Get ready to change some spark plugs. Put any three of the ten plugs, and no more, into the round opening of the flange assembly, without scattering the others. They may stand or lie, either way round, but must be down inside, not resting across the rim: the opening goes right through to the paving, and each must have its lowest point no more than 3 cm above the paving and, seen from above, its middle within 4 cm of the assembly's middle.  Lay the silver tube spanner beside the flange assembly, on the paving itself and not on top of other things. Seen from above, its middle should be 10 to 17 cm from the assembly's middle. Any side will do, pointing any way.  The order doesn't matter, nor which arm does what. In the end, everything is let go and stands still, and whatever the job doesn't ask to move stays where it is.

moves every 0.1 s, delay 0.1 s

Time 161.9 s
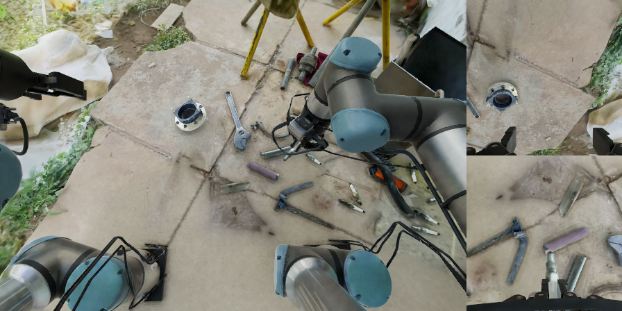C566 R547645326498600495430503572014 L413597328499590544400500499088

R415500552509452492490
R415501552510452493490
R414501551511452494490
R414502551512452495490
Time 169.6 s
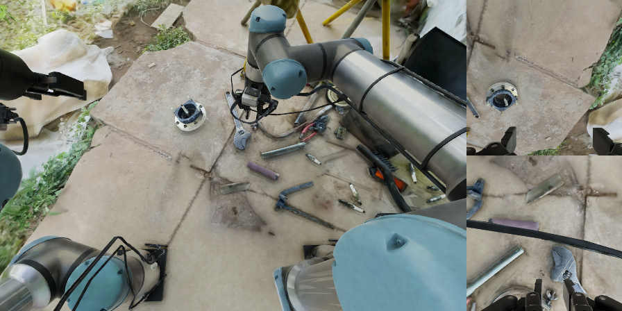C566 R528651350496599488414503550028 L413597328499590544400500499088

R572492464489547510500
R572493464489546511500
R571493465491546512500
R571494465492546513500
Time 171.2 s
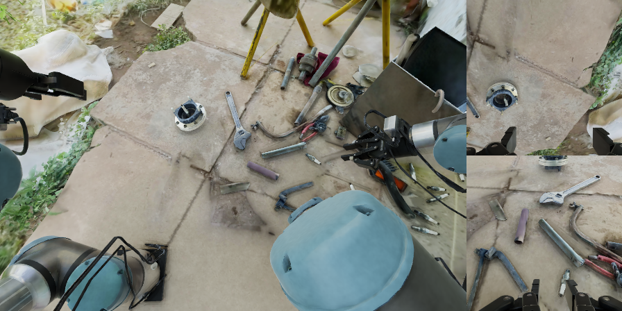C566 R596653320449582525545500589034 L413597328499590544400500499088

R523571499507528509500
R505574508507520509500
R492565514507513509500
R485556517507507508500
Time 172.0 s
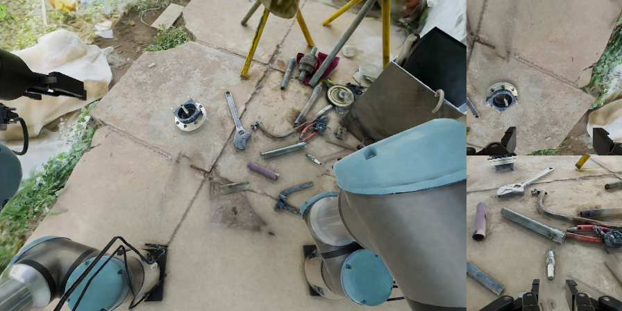C566 R598680323448572546567500575034 L413597328499590544400500499088

R496506503
R498503501
R498501501
hold
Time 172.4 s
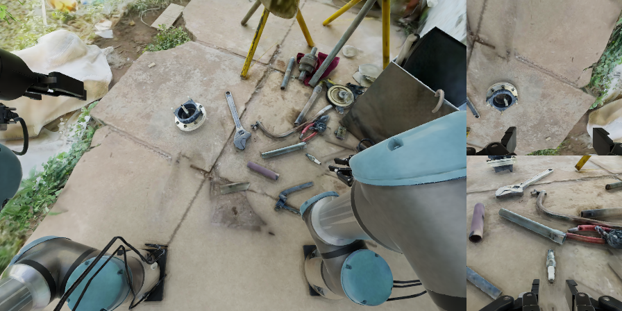C566 R597681324447571547567500574034 L413597328499590544400500499088

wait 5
R497505503500501500500
R494509506500502500500
R488518512500504500500
R483525517500505500500
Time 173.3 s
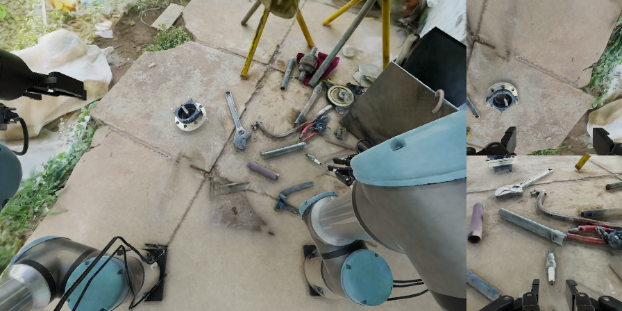C566 R596683325448571548568500574034 L413597328499590544400500499088

R480528519500505500500
R479529520500504500500
R481525517
R484521514
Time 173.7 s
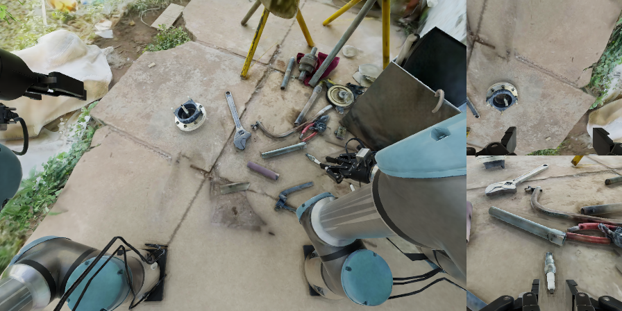C566 R591689330450571550570500571034 L413597328499590544400500499088

R488516511
R491512508
R494508505
R496505503
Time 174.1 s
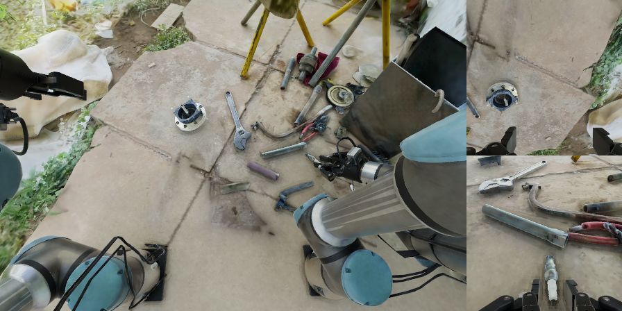C566 R588693332450571550571500571034 L413597328499590544400500499088

R498502502
hold
hold
hold
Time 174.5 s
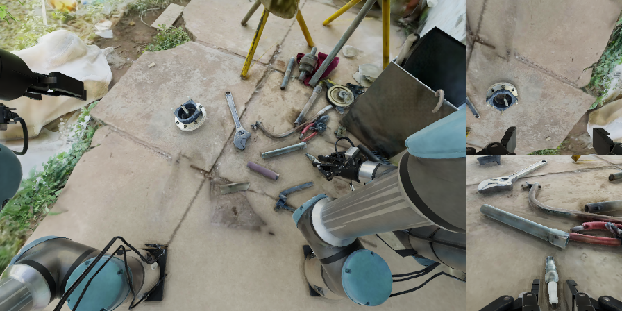C566 R588694333450571550571500571034 L413597328499590544400500499088

hold
R500500500500500500466
R501500500500500500466
R501500500500500500466
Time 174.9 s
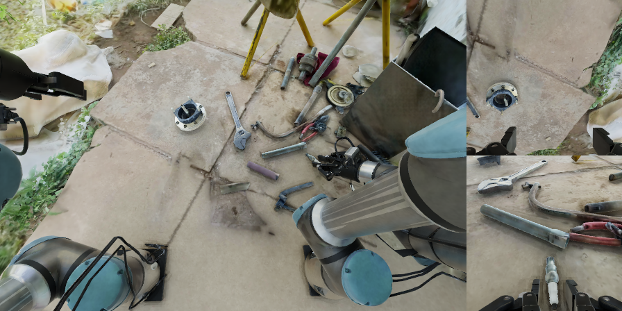C566 R588694333450571550571500571029 L413597328499590544400500499088

hold
R501500500500500500476
R500499500500500500485
R500494499497500497486
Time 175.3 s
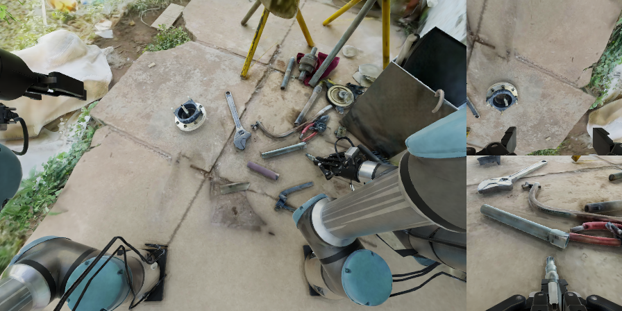C566 R588694333450571550571500571014 L413597328499590544400500499088

R500488499495500495486
R501475499490500490490
R501463499486500485490
R499447499480498479490
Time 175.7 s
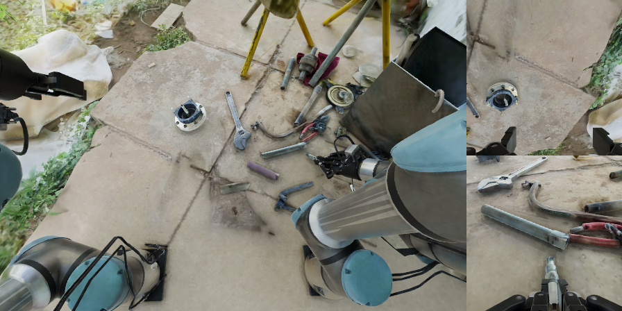C566 R588690332454576546571500571014 L413597328499590544400500499088

R497434499476497474490
R491426501473492470490
R484421503473488468490
R474424507475481467490
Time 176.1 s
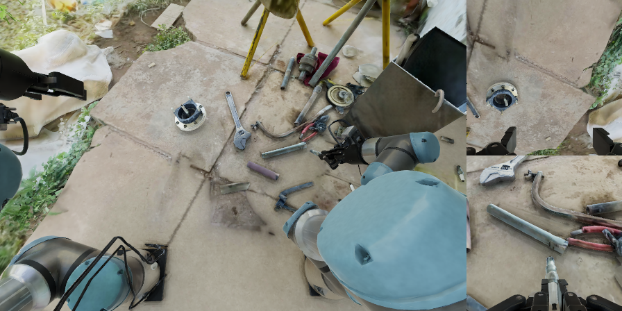C566 R586673333472593523566501575014 L413597328499590544400500499088

R466429510478475468490
R457439514483469471490
R451449517487464474490
R445461519491460478490
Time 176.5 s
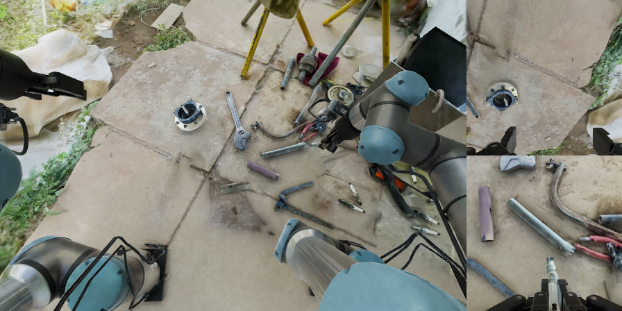C566 R577658336494600503546500589014 L413597328499590544400500499088

R441471521493456481490
R438480522496454485490
R435487523497453488490
R434493523499452491490
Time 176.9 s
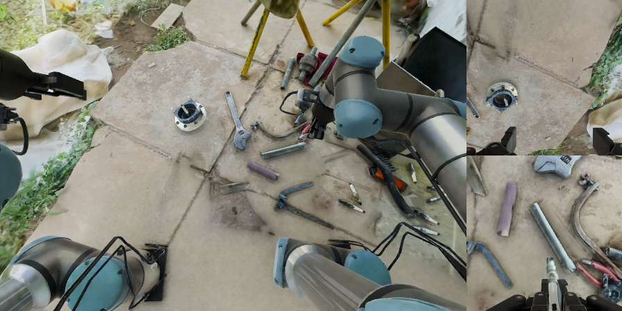C566 R564653340506600499516500599014 L413597328499590544400500499088

R433496523500452492490
R433498523500451493490
R433499524501451494490
R433499524502451494490
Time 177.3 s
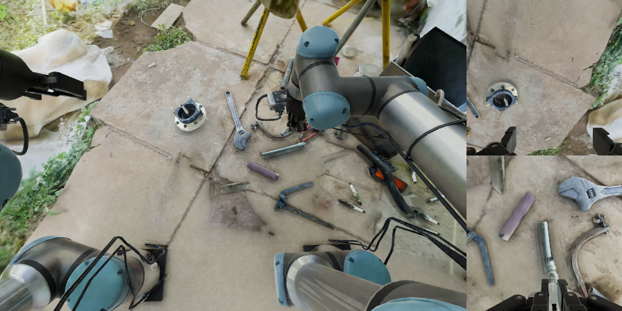C566 R549652346512599502475501597014 L413597328499590544400500499088

R432499524502451494490
R432499524503451494490
R432499524503451495490
R432499524504451495490
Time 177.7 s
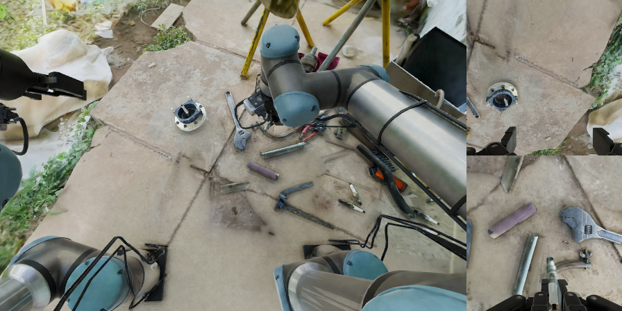C566 R532651351515598509439502579014 L413597328499590544400500499088

R432500524504451496490
R432500524505451496490
R431500524505451497490
R431499524506451497490
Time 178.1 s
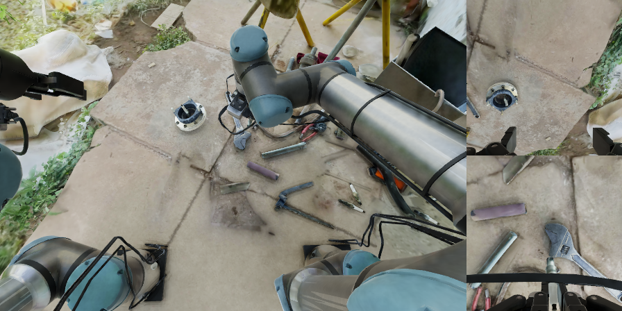C566 R514651358512597519410502543014 L413597328499590544400500499088

R431499524506451498490
R431499524506451498490
R431499524506451499490
R431499524506452499490
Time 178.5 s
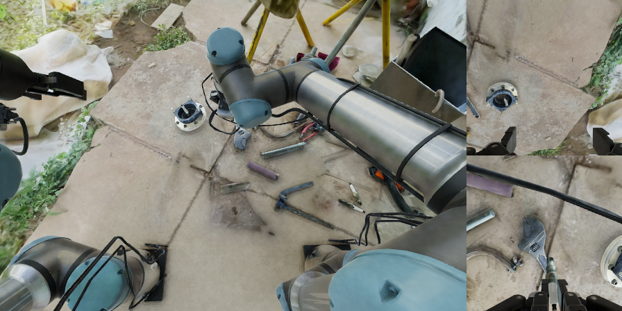C566 R498651364504596527400503504014 L413597328499590544400500499088

R430499523506452500490
R430499523506451501490
R430500523506451501490
R430500523506451502490
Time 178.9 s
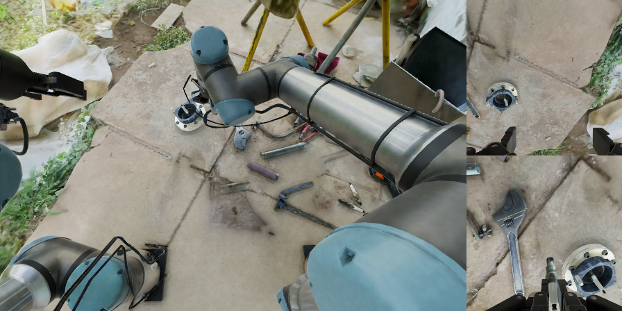C566 R484651369493595530405503469014 L413597328499590544400500499088

R430499523506451503490
R432500522506452503490
R433501521505453504490
R439504519505457504490
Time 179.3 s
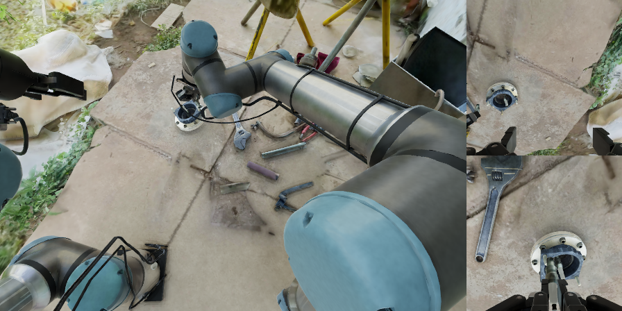C566 R466651375477593528428503431014 L413597328499590544400500499088

R444507518504461504490
R452513515503467503490
R459517513503472503490
R470520509502479502490
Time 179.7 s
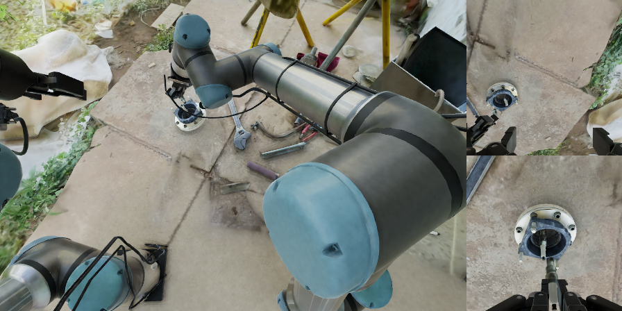C566 R455653379468592523449504414014 L413597328499590544400500499088

R479521505501486501490
R487516503501491501490
R492511501500495501490
R496506501
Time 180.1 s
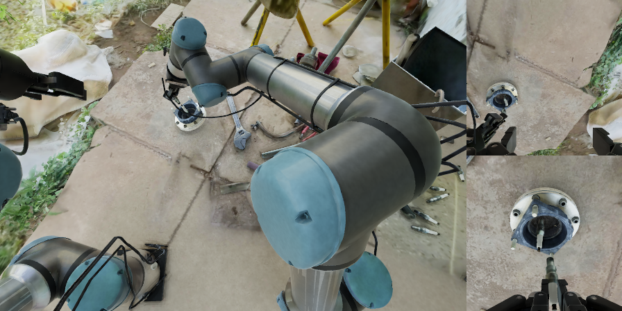C566 R451658380464591520459504409014 L413597328499590544400500499088

R497503500
R499502500
hold
hold
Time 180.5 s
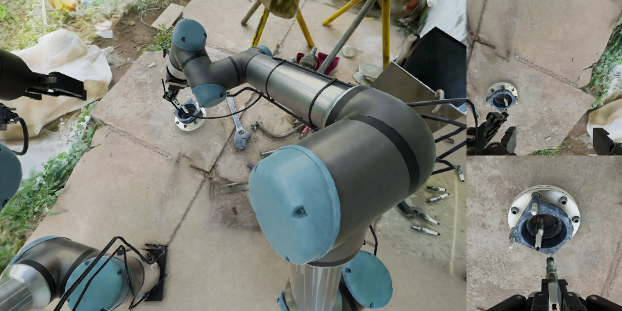C566 R450658380463591519460504408014 L413597328499590544400500499088

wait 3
R502507499
R504513499
R508525498
R511535497
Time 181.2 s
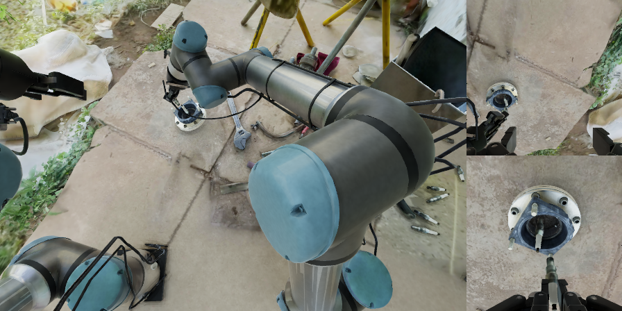C566 R451661380463591519460503408014 L413597328499590544400500499088

R513541497
R514544496
R514541496
R513537496
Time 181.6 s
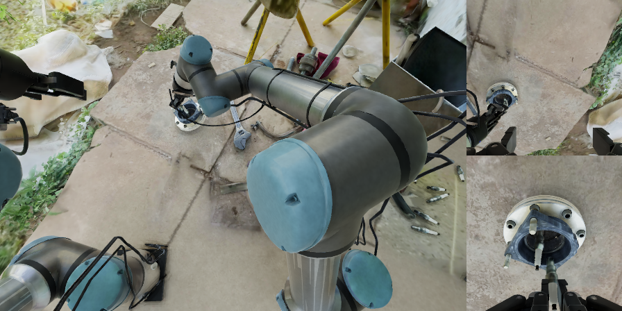C566 R454671379463591519460503408014 L413597328499590544400500499088

R511531497
R509526498
R506520498
R505515499
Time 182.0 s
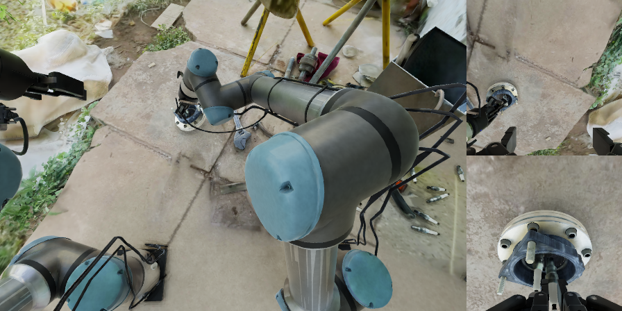C566 R456677378463591519460503408014 L413597328499590544400500499088

R503510499500500500514
R502505499500500500509
R501503500500500500509
R500501500500500500509
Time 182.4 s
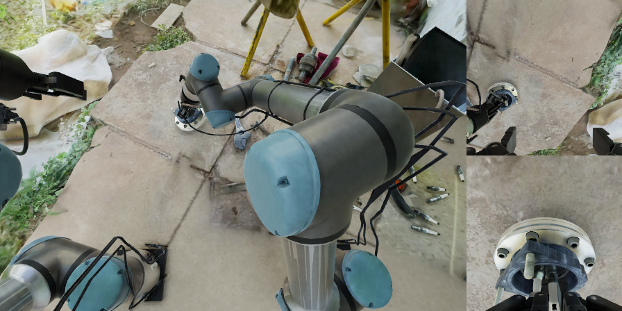C566 R457680378463591519460503408021 L413597328499590544400500499088

R500500500500500500506
hold
hold
hold
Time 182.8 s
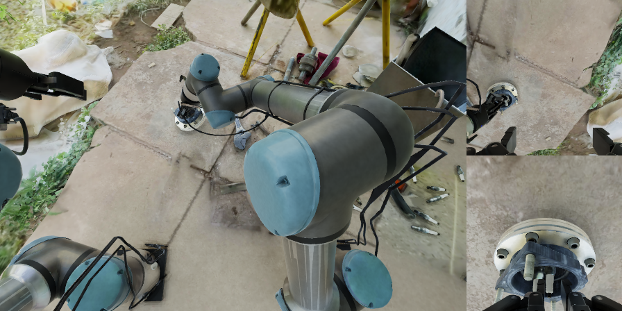C566 R457680378464591519460503408023 L413597328499590544400500499088

R498492501
R495485501
R490468503
R485451505
R496436498500506498500
R509426490499512497500
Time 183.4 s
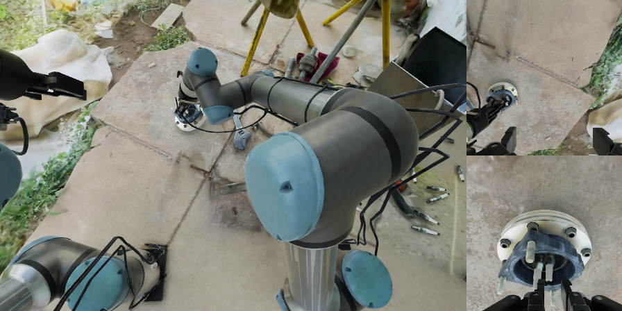C566 R455671378464591519459503409023 L413597328499590544400500499088

R537436476498521496500
R561450465497528495500
R580466455496533494500
R593478450495536494500
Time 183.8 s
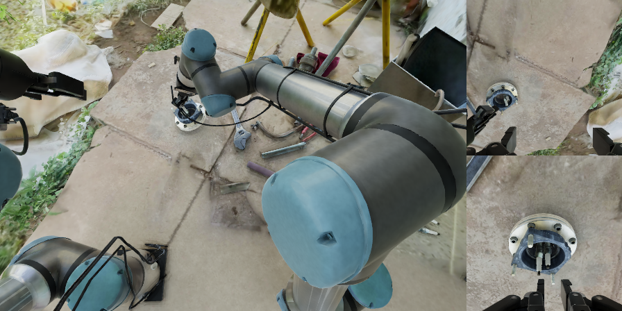C566 R467657371472593524441503419023 L413597328499590544400500499088

R599484447494537494500
R602488446493538494500
R603489445493538495500
R603490445492539495500
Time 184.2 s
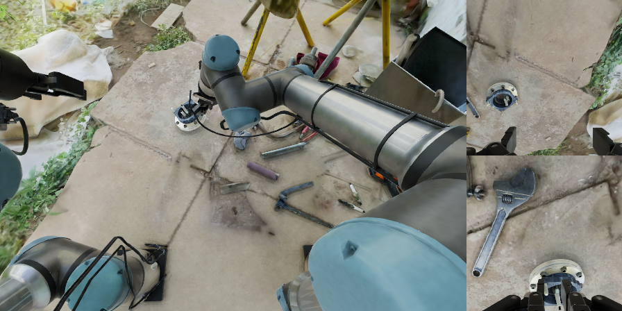C566 R491654359485596525419503441023 L413597328499590544400500499088

R603490444492539496500
R603490444492539497500
R603490444491539498500
R603491444491539498500
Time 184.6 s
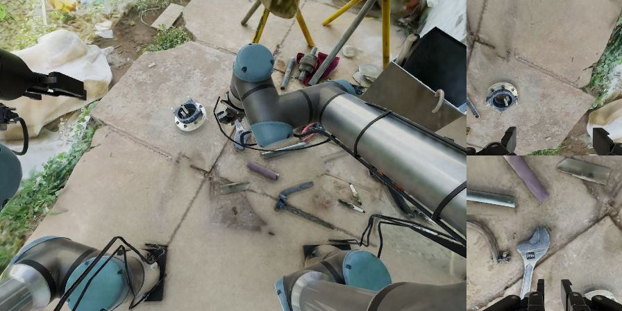C566 R516651346495598521405502470023 L413597328499590544400500499088

R602492444491538499500
R602493444490538499500
R602494444490538500500
R602495444490538501500
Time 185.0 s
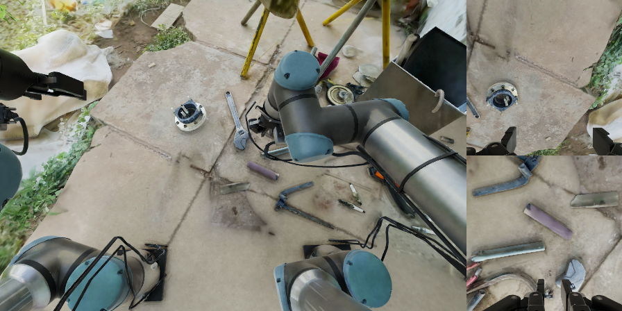C566 R541649333501599514400501501023 L413597328499590544400500499088

R602497444490538502500
R602498444489537503500
R601499445489537504500
R601500445489537505500
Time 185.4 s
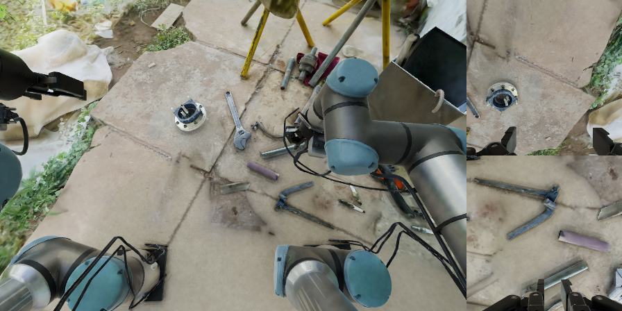C566 R563649321503600506404501528023 L413597328499590544400500499088

R601502446489536506500
R601503447489536507500
R601504447490536508505
R601505448490536509505
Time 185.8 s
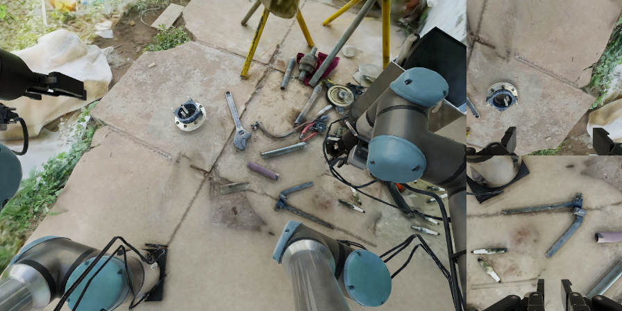C566 R588649309498600496417501556023 L413597328499590544400500499088

R601506448490535510505
R601507449491535510505
R602508449491534511500
R603509450492534512500
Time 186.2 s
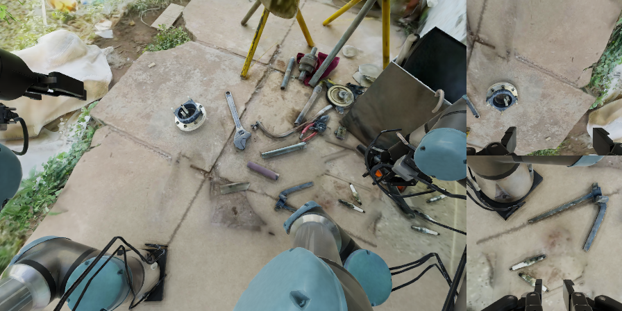C566 R615651296486598489440500580028 L413597328499590544400500499088

R603511450492534513500
R604512451493534514500
R604514452494533515500
R604515452495533515500
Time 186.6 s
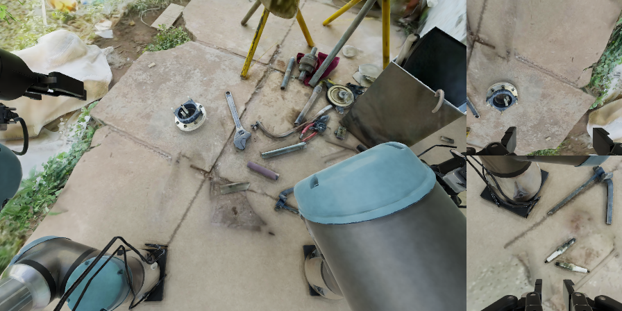C566 R637654286474596489461500592028 L413597328499590544400500499088

R604517453496533516500
R604517454497533516500
R604518454498533517500
R605518455499532517500
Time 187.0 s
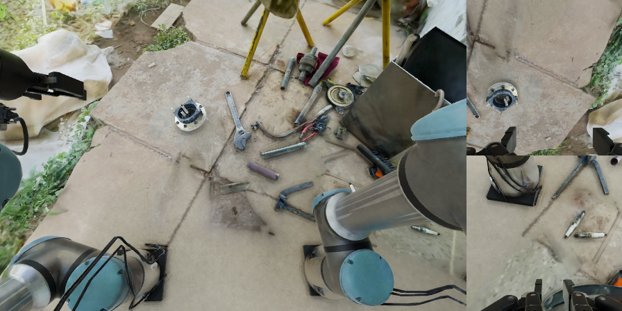C566 R665658274457590497491499600028 L413597328499590544400500499088

R601523456500532518500
R597528458501532519500
R572541467502528520500
R549553476503524521500
